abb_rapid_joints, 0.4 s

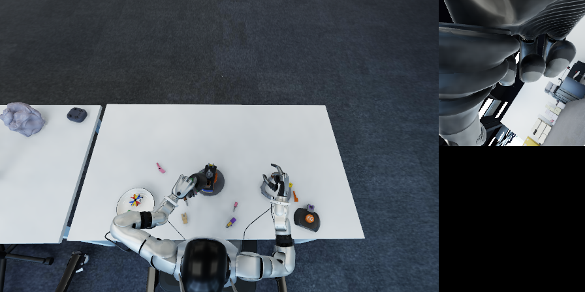R joints 0 -51 -2 -12 17 1 -12, 352 -217 274, 50 84 19, 66 -52 54, 46, tips -38 66 132, -36 125 131, -32 75 77, -47 78 73, -57 81 60. L joints -53 77 -97 -38 39 49 20, 315 115 165, 56 -18 -81, 59 -60 54, 36, tips 12 72 133, 10 122 131, 14 81 76, 29 84 75, 42 84 66. Camera -6 -28 1121, 48 2 -88, 8 -100 2
T_ROB_R: MoveAbsJ [0.3,-51.3,-2.4,-12.0,17.2,1.4,-11.7], vmax, fine, tool0;
T_ROB_R: g_MoveTo 46.0;
T_ROB_R: Set_thumb [-37.8,66.0,132.4];
T_ROB_R: Set_index [-36.2,125.4,130.7];
T_ROB_R: Set_middle [-32.5,75.4,77.4];
T_ROB_R: Set_ring [-47.1,77.8,72.9];
T_ROB_R: Set_little [-57.0,80.7,59.9];
T_ROB_L: MoveAbsJ [-52.8,76.7,-97.0,-38.5,39.1,49.2,19.5], vmax, fine, tool0;
T_ROB_L: g_MoveTo 36.3;
T_ROB_L: Set_thumb [12.0,72.5,133.0];
T_ROB_L: Set_index [10.2,122.2,131.1];
T_ROB_L: Set_middle [13.9,81.3,76.3];
T_ROB_L: Set_ring [29.1,83.8,74.7];
T_ROB_L: Set_little [42.4,84.4,66.2];

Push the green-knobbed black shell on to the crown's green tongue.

T_ROB_R: g_MoveTo 49.6;
T_ROB_R: Set_thumb [-38.0,66.6,132.2];
T_ROB_L: MoveAbsJ [-46.1,68.9,-78.5,-18.6,4.1,35.6,15.6], vmax, fine, tool0;
T_ROB_L: g_MoveTo 0.0;
T_ROB_L: Set_thumb [11.9,72.4,133.1];
T_ROB_L: Set_index [10.2,122.1,131.1];
